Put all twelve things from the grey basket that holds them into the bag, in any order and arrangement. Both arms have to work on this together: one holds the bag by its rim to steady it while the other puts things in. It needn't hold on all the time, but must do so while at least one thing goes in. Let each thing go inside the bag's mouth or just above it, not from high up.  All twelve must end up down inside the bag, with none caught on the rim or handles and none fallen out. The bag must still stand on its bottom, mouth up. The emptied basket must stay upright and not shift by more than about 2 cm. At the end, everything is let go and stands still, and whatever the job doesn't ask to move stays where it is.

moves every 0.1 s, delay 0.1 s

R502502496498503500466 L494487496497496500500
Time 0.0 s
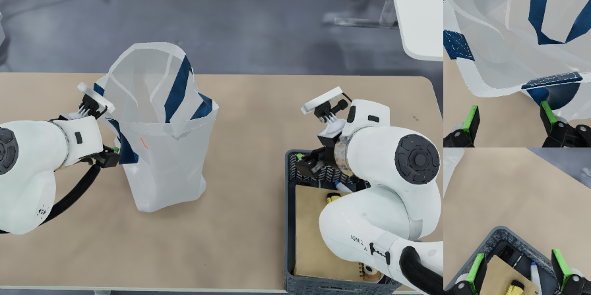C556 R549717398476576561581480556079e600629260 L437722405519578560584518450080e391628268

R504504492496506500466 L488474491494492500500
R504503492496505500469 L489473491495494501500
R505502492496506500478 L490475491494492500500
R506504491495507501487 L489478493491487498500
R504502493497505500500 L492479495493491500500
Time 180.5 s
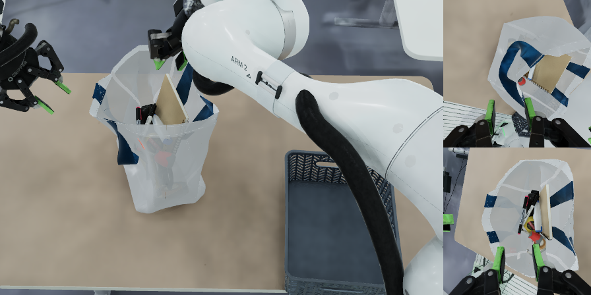C556 R476673414455586523587537533035e576637305 L423689405543590509565462566040e393628279

hold
hold
hold
hold
hold
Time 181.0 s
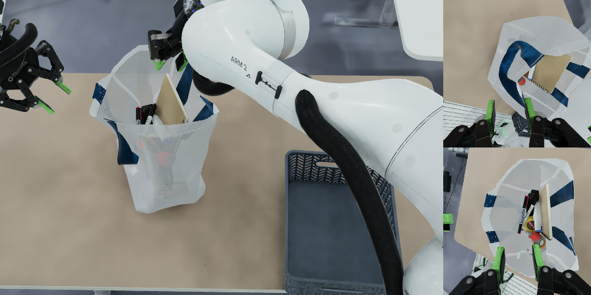C556 R475674414455586523587537533035e576637305 L424689405543590509565462565040e393628279

hold
hold
hold
hold
hold
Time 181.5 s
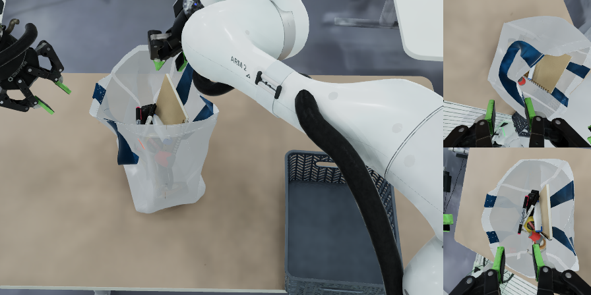C556 R475674414454586523587537533035e576637305 L424689405543590509565462565040e393628279

hold
hold
hold
hold
hold
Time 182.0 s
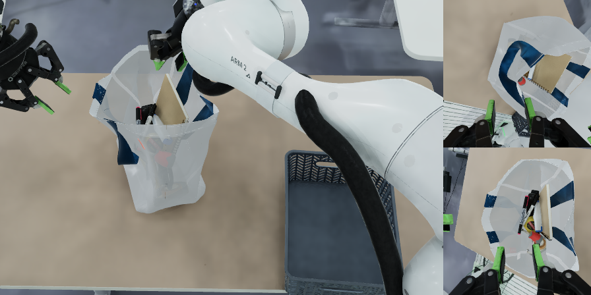C556 R475674414454586523587537533035e576637305 L424689405543590509565462565040e393628279

done
